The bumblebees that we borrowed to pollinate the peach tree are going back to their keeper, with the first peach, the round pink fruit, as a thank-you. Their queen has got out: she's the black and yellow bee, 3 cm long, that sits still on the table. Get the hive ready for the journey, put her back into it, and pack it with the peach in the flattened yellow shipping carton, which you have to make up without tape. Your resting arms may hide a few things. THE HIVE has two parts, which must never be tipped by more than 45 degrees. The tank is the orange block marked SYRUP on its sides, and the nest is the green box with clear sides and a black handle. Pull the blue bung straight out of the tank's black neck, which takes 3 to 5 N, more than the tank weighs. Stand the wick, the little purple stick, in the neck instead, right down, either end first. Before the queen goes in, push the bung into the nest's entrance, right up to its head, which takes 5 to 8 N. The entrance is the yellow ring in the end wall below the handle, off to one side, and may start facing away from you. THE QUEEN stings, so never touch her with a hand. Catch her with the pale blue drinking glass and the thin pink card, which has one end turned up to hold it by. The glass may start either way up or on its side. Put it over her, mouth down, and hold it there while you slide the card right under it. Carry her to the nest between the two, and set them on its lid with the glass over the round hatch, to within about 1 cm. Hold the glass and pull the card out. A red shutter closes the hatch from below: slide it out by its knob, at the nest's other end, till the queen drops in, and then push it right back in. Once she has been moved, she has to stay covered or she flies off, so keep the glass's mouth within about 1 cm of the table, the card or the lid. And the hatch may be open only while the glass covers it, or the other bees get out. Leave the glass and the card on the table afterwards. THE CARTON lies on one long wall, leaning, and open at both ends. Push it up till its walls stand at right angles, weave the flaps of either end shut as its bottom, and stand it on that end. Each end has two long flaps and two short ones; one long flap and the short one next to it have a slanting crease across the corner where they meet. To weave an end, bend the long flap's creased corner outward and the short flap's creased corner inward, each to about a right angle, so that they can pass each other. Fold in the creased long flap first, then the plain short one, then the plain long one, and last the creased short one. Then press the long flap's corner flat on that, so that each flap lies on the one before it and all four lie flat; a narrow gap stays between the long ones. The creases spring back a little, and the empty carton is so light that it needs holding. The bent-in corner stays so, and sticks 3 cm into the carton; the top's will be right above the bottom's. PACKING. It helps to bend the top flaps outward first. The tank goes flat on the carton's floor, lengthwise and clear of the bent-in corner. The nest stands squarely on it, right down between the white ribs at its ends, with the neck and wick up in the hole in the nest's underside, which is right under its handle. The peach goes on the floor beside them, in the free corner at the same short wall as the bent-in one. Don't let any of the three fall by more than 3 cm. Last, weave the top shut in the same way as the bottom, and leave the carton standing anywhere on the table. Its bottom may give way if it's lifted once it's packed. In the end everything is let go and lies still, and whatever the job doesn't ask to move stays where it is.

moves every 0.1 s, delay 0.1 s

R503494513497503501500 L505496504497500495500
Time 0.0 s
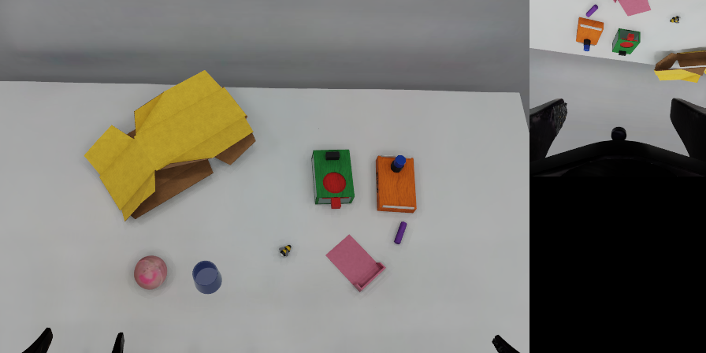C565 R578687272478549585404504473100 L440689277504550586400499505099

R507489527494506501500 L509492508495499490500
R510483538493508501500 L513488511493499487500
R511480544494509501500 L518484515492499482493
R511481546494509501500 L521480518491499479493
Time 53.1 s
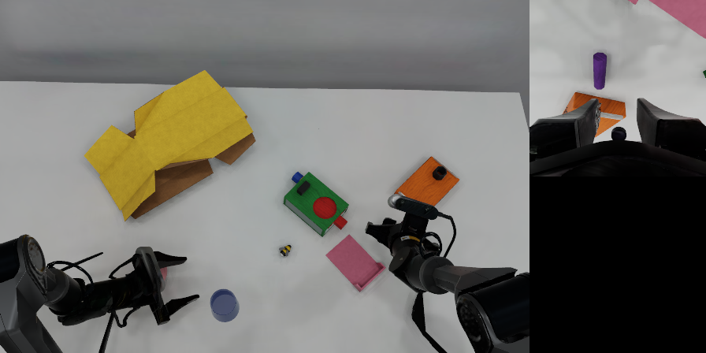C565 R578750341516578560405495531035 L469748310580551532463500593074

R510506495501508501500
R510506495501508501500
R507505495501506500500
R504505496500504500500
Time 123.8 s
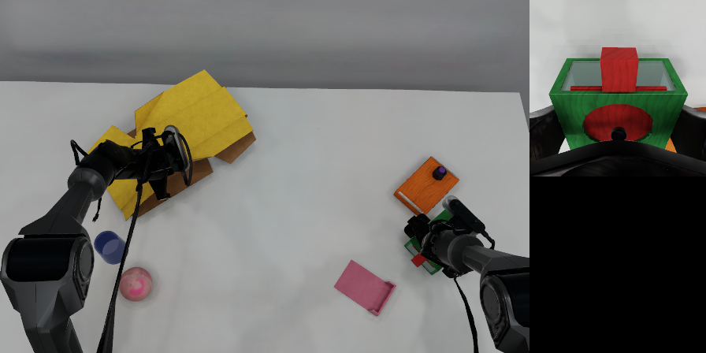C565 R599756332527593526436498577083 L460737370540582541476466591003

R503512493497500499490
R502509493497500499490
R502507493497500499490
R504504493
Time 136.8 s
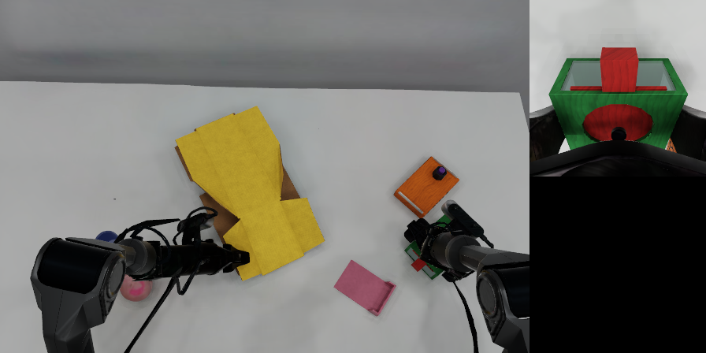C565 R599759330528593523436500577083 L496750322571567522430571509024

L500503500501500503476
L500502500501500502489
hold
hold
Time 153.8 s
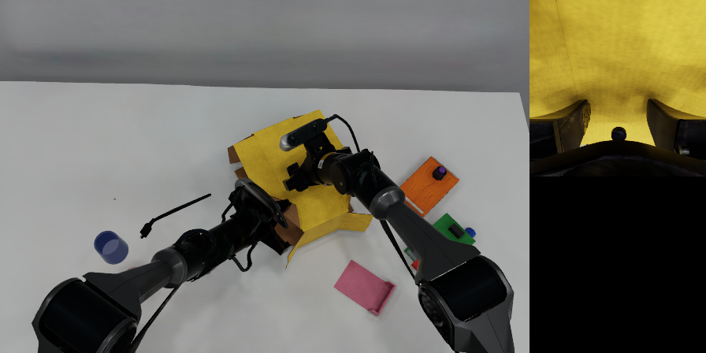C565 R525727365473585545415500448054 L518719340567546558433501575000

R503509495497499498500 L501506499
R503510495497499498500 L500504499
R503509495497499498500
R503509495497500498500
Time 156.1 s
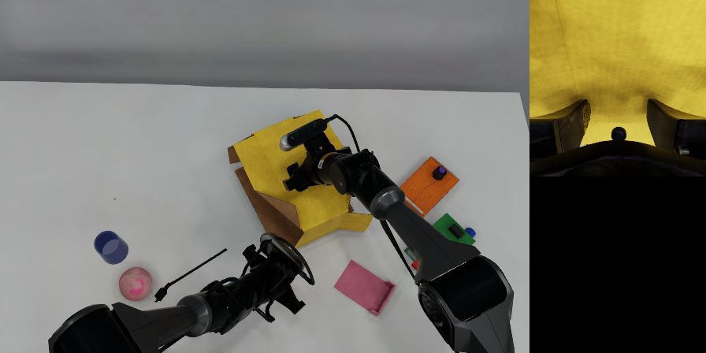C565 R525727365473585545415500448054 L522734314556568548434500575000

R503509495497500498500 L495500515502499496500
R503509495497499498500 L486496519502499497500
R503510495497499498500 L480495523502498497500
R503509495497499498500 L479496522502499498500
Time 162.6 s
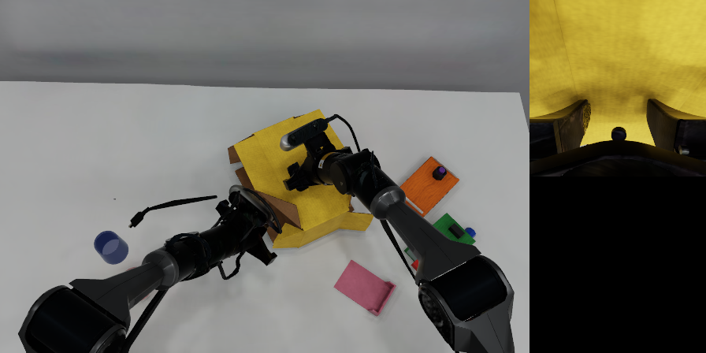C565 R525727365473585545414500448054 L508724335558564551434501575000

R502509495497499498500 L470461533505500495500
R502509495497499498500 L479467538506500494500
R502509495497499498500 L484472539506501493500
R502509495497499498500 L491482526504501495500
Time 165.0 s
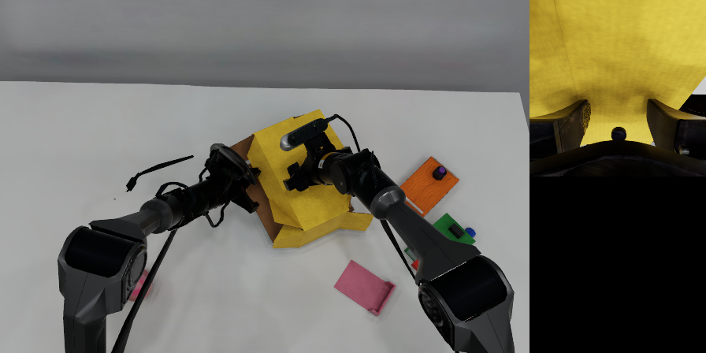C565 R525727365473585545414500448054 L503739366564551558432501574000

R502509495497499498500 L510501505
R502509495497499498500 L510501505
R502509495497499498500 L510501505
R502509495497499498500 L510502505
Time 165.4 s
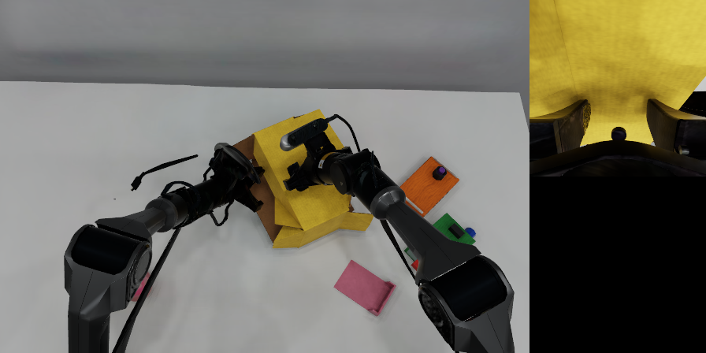C565 R525727365473585545414500448054 L505740367564551558432502574000

R502509495497499498500 L508500504
R502509495497499498500 L506498503
R502509495497499498500 L504496502
R502509495497499498500 L504495502
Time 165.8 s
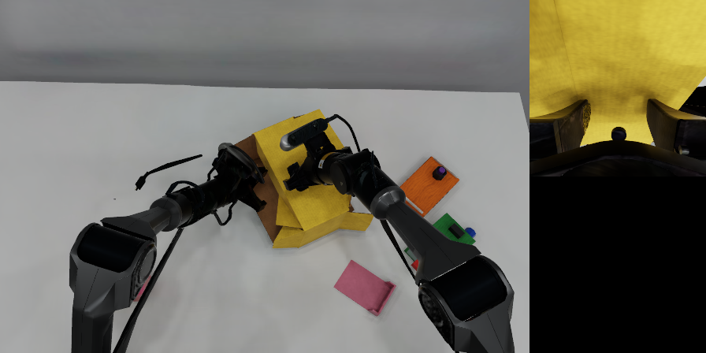C565 R525727365473585545414500448054 L506741367564552557432502574000

R502509495497499498500 L504495502
R502509495497499498500 L503496502
R502509495497499498500 L503496502
R502509495497499498500 L503496501
R502509495497499498500 L502496501
R502509495497499498500 L502497501
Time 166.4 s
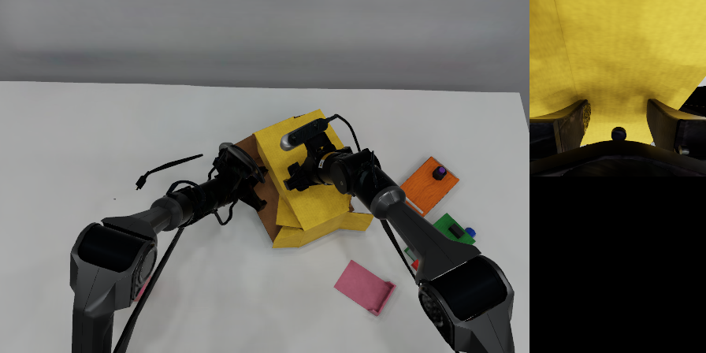C565 R526727365473585545414500448054 L506741368564551557432501574000

R502509495497499498500 L502497501
R501510495497499498500 L502497501
R501510494497499498500 L501497500
R501509494497499498500 L501497500
R501509494497499498500 L501497500
R501510494497499498500 L501498500
R501510494497499498500 L501498500
R501509494497499498500 L501498500
R501509494497499498500 L501498500
R501510494497499498500 L501498500
R501510494497499498500 L501498500
R501509494497499498500 L501498500
R501509494497499498500
R501510494497499498500 L490495490500502500500
R501509495497499498500 L479493480501504500500
R501510494497499498500 L477494479500503500500
R501510494497499498500 L477504475499506502500
R501509494497499498500 L479512472498508504500
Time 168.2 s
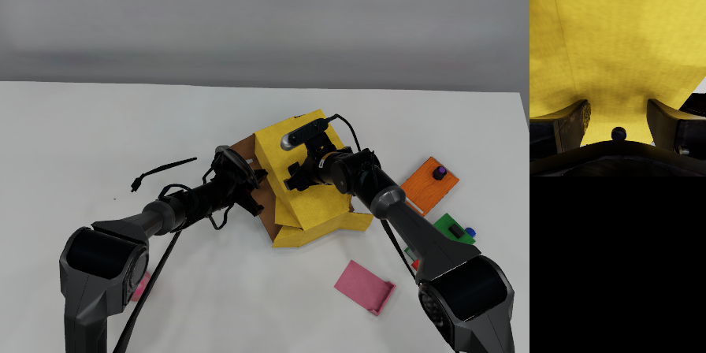C565 R526727365473585545414500448054 L506736363569547556436502577000

R501509494497499498500 L490521467498514504500
R501510494497499498500 L499527466498518504500
R501509494497499498500 L506532466498520504500
R501509495497499498500 L508538465498521504500
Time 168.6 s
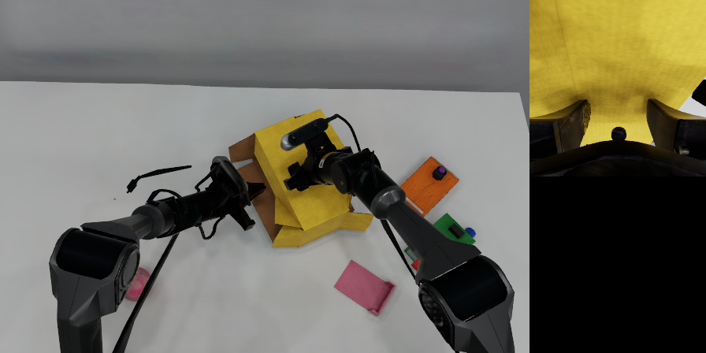C565 R526727365473585545414500448054 L507738353579546542453501588000

R501510494497499498500 L509539466498521504500
R501509494497499498500 L510537467498521503500
R501509494497499498500 L510535467498521503500
R501509494497499498500 L509533469498519503500
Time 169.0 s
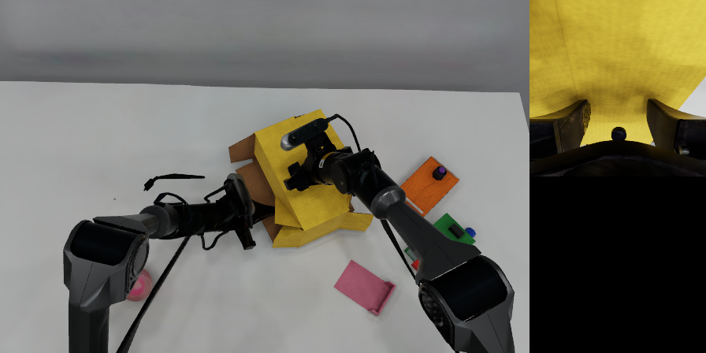C565 R526727365473585545414500448054 L512744344586545525472500596000

R501509494497499498500 L504528476499514504500
R501510494497499498500 L499523478498508504500
R501510494497499498500 L495519480498503504500
R501509494497499498500 L494518480498501504500
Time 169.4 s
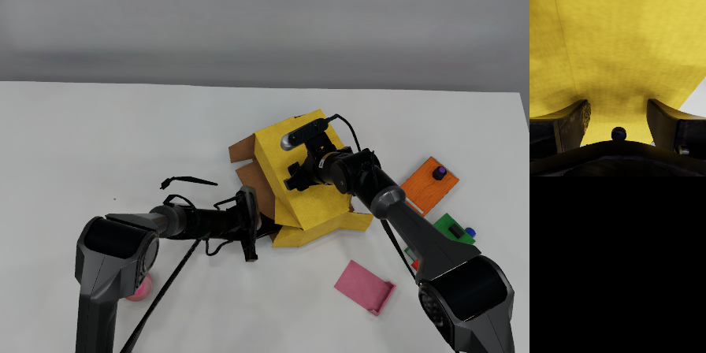C565 R526727365473585545414500448054 L516749337589545511488499599000

R501509494497499498500 L492517484497500504500
R501510494497499498500 L492514487497499503500
R501509494497499498500 L492512489497498503500
R501509494497499498500 L492512488497498503500
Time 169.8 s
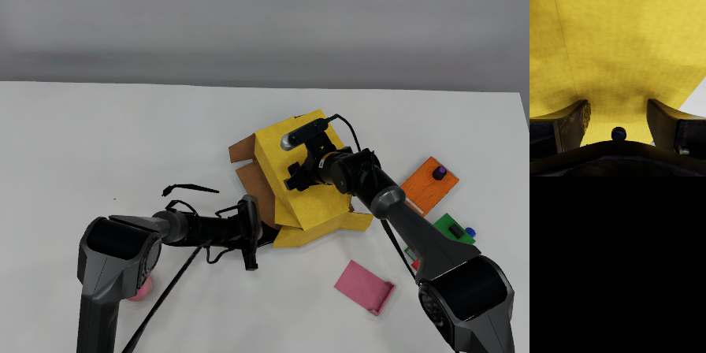C565 R526727365473585545414500448054 L517750333589545509490499600000

R501509495497499498500 L493512487497498503500
R501509495497499498500 L493511487498498503500
R501509494497499498500 L493510488498498503500
R501509494497499498500 L492509491498499504500
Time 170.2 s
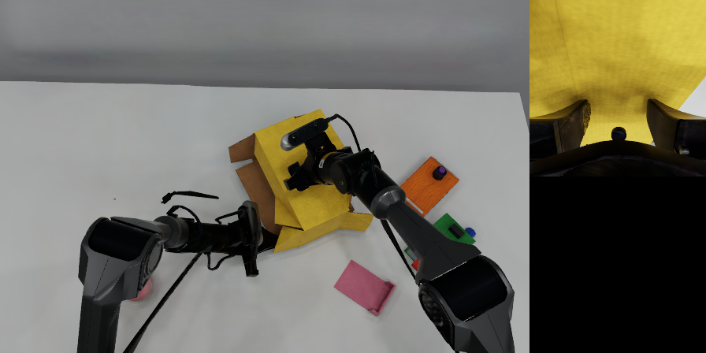C565 R526727365473585545414500448054 L517751330589545509490499599000

R501510494497499498500 L492509494497499504500
R501510494497499498500 L491510495497499504500
R501509495497499498500 L491511495497499504500
R501509494497499498500 L491511495497499504500
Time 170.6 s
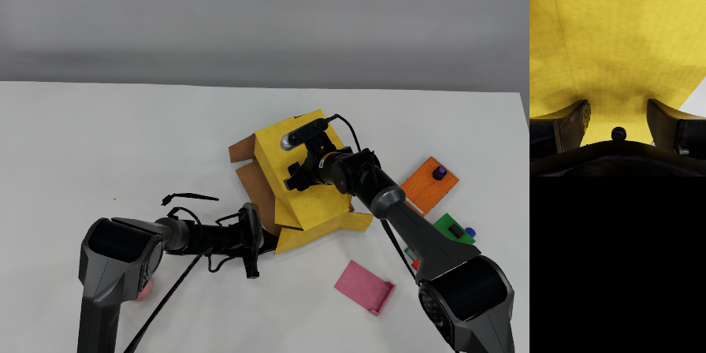C565 R526727365473585545414500448054 L517750329589545510490499599000

R501509494497499498500 L491511495497499504500
R501509495497499498500 L491510496497499504500
R501509494497499498500 L492509498498499503500
R501510494497499498500 L494506500
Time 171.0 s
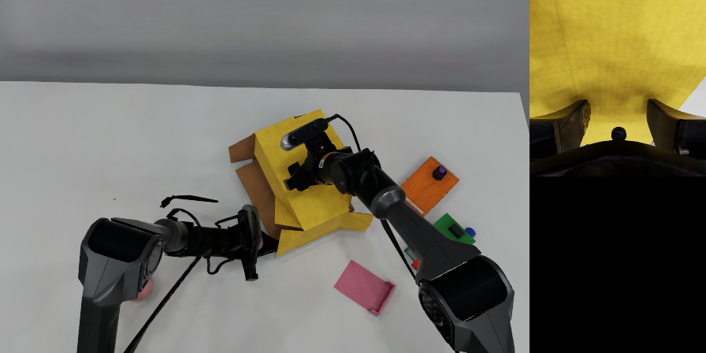C565 R526727365473585545414500448054 L516752328588547509490501599000

R501509495497499498500 L496503501
R501509495497499498500 L498502501
R501510494497499498500
R501509494497499498500
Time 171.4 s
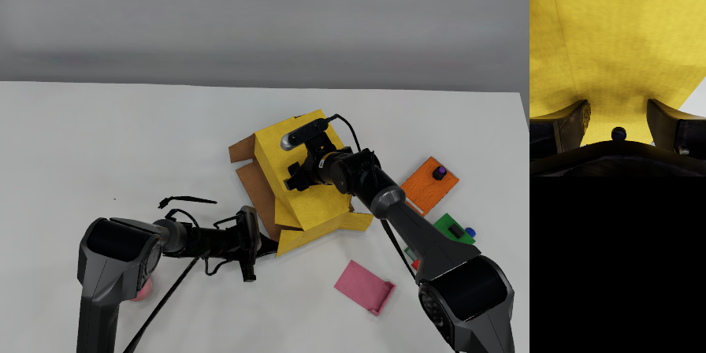C565 R526727365473585545414500448054 L515753328588548509489501599000

R501509495497499498500
R501509495497499498500 L487495506500499500500
R501509494497499498500 L475490512501498500500
R501509494497499498500 L472488513
R501509495497499498500 L469483510501497500500
R501509495497499498500 L467479506502497499500
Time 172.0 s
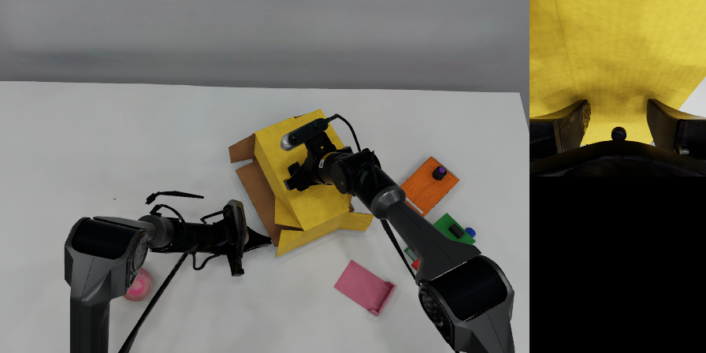C565 R526727365473585545414500448054 L507751331586549512487500599000

R501509495497499498500 L464476503502497499500
R501509494497499498500 L475480501502498498500
R501509494497499498500 L475480507501496498500
R501509495497499498500 L473479512501494498500
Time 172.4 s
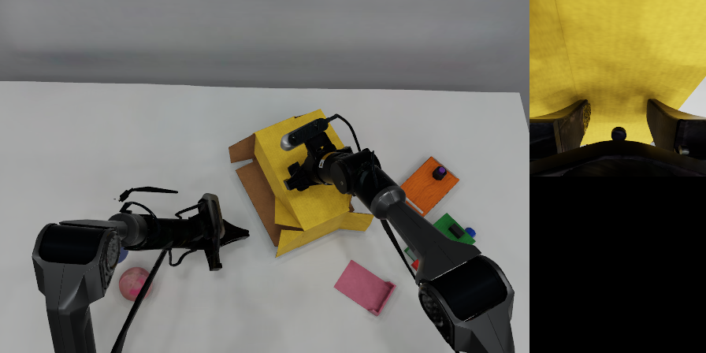C565 R526727365473585545414500448054 L496746333585549517482498598000

R501510494497499498500 L469477516501492498500
R501509495497499498500 L477482512501494498500
R501509494497499498500 L482485519500493498500
R501509494497499498500 L484486526499491498500
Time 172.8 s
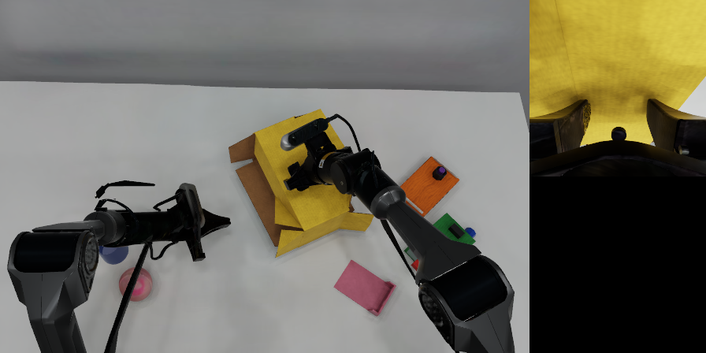C565 R526727365473585545414500448054 L487741338584549524473498596000

R501509494497499498500 L482484536499488498500
R501509494497499498500 L486486530500490499500
R501509495497499498500 L485488533501489500500
R501509495497499498500 L485489538500487500500
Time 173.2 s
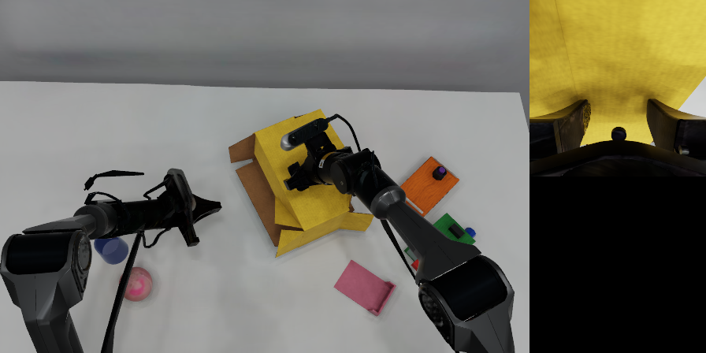C565 R526727365473585545414500448054 L482739347581549532464500593000

R501509494497499498500 L483488545500485499500
R501509494497499498500 L487490536500487499500
R501509495497499498500 L490494537499488499500
R501509495497499498500 L492498540499487499500
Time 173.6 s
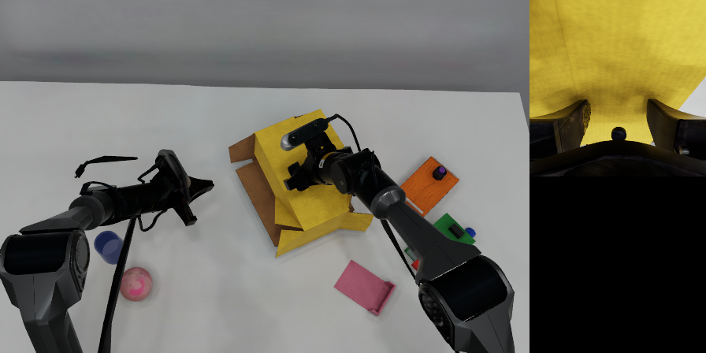C565 R526727365473585545414500448054 L478736358576550542452499588000

R501509494497499498500 L493499547499486499500
R501509494497499498500 L497499536499489499500
R501509495497499498500 L507504533499492498500
R501509495497499498500 L516509534499493498500
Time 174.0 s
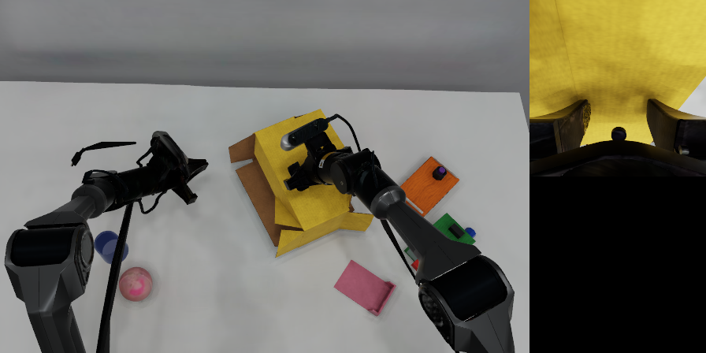C565 R526727365473585545414500448054 L475737370570551551441499581000

R501509494497499498500 L521513539499493498500
R501509494497499498500 L518509529500495499500
R501509494497499498500 L519509528500496499500
R501509494497499498500 L522511530500496499500
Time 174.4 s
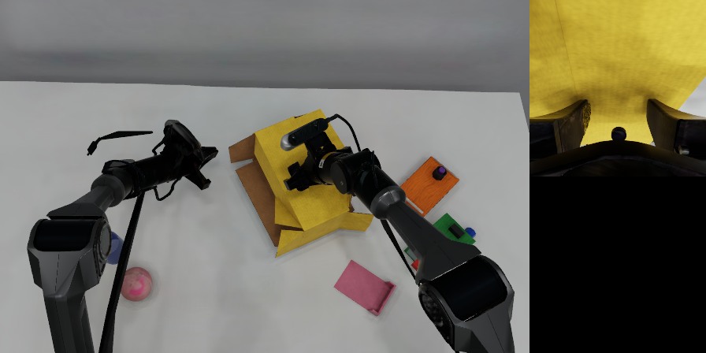C565 R526727365473585545414500448054 L480742380567551554437500578000

R501509495497499498500 L526514535500496498500
R501509495497499498500 L522511525500497498500
R501509494497499498500 L514505514
R501509494497499498500 L507500506
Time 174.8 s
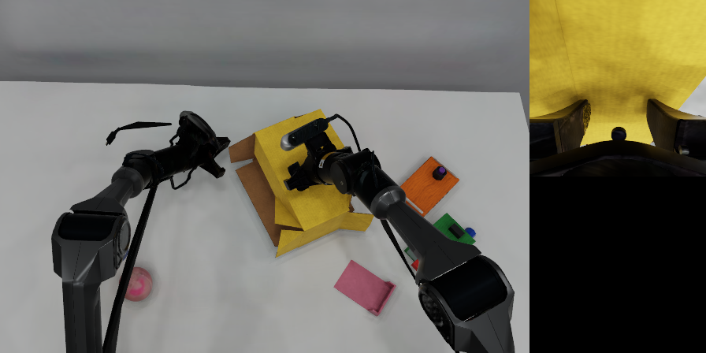C565 R526727365473585545414500448054 L486746388565551556435501576000

R501509495497499498500 L509499496
R501509495497499498500 L514500487
R501509494497499498500 L519501480
R501509494497499498500 L520497479
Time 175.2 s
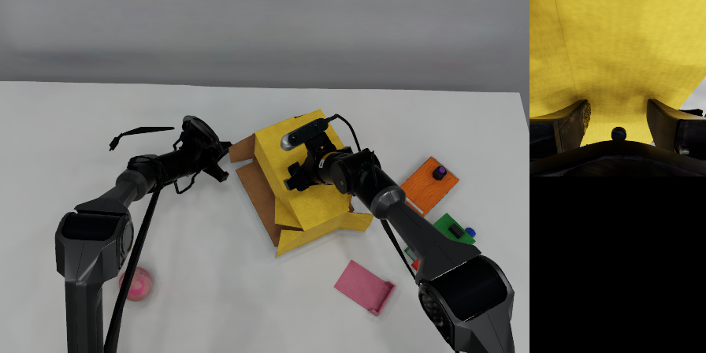C565 R526727365473585545414500448054 L487749385565552556434503575000

R501509495497499498500 L521493482
R501509495497499498500 L522492483
R501509494497499498500 L524492487
R501509495497499498500 L524492491
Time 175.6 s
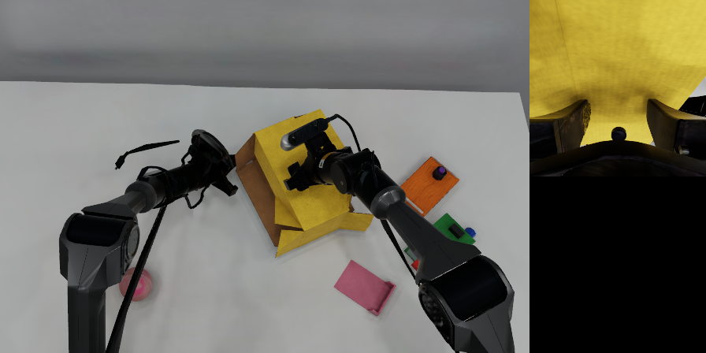C565 R526727365473585545414500448054 L493750377565552556434502575000

R501509495497499498500 L522492494
R501509494497499498500 L517491497
R501510494497499498500 L517491498
R501510494497499498500 L517491499
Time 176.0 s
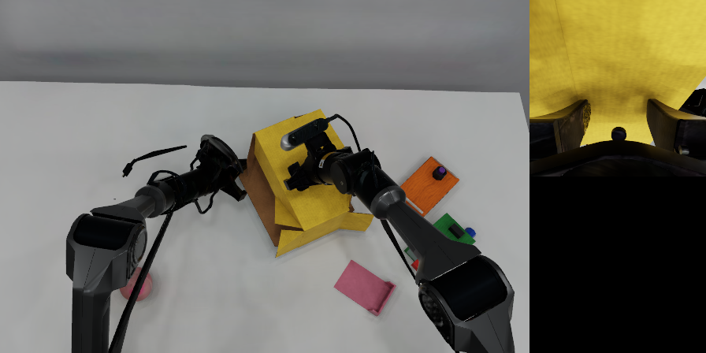C565 R526727365473585545414500448054 L496750376564552557433502574000

R501509495497499498500 L518491500
R501509495497499498500 L519491500
R501509494497499498500 L519491501
R501509494497499498500 L519490501
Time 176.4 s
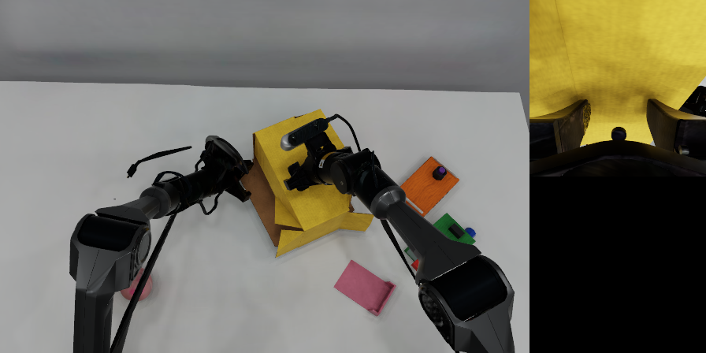C565 R526727365473585545414500448054 L499750376563553556433502574000

R501509495497499498500 L517490501503501499500
R501509495497499498500 L515490501503502498500
R501509494497499498500 L514490501503502498500
R501509495497499498500 L513490501502502498500
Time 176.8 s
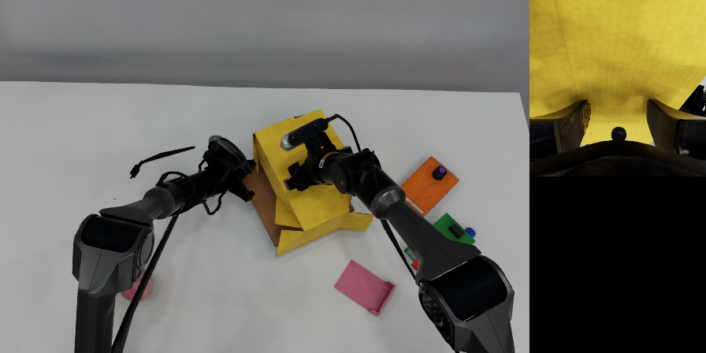C565 R526727365473585545414500448054 L500750376563553557432502573000

R501509495497499498500 L513490501502502498500
R501509495497499498500 L513490501503502498500
R501509495497499498500 L511491501503502498500
R501509495497499498500 L509492501502502498500
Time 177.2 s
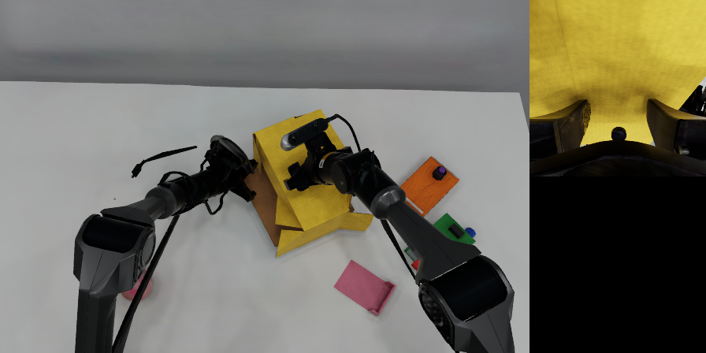C565 R526727365473585545414500448054 L501750376563553557433501574000

R501509495497499498500 L505494501
R501509495497499498500 L503495501
R501509494497499498500 L503496501
R501509494497499498500 L502496500
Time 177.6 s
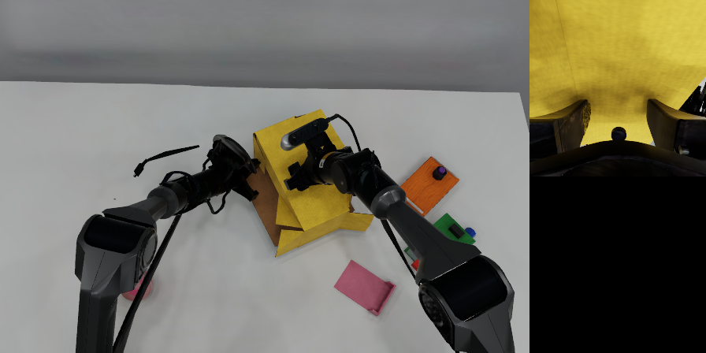C565 R526727365473585545414500448054 L502749376564552557433501574000

R500509494497499498500 L502497500
R500510494497499498500 L501498500
R500509494497499498500
R500509494497499498500
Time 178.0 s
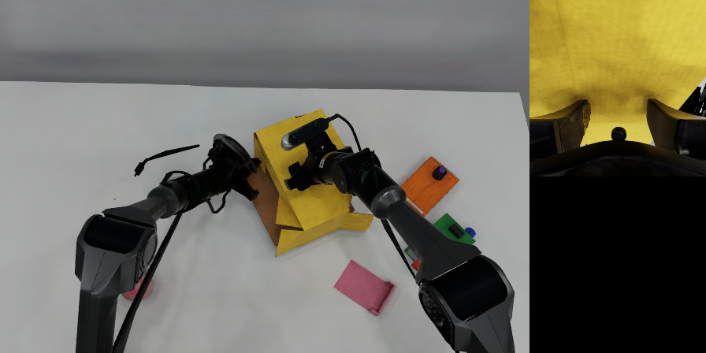C565 R526727365473585545414500449054 L503748376564551557433501575000

R500509494497499498500
R500509494497499498500
R500509495497499498500
R500509494497499498500
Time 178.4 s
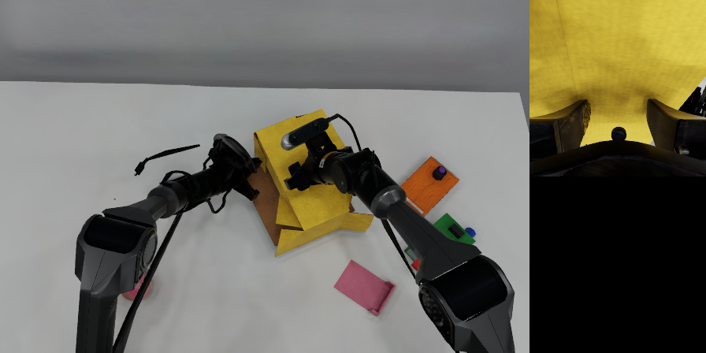C565 R526727365474585545414500449054 L503748376565551557434501575000

R500509494497499498500 L490501493
R500509494497499498500 L480501485500501501500
R500510495497499498500 L475509474500505501500
R500509495497499499500 L470519469500507502500
R500509494497499498500 L471524471499507503500
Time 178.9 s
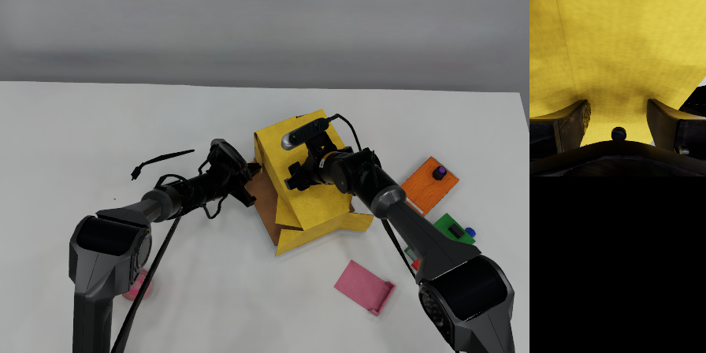C565 R526727365474585545414500449054 L501746369571547553440502580000

R500509494498498498500 L472527468499508503500
R500509494497498499500 L472529466499509503500
R500509494497499498500 L475530466498509503500
R500510494498498498500 L480531471498507503500
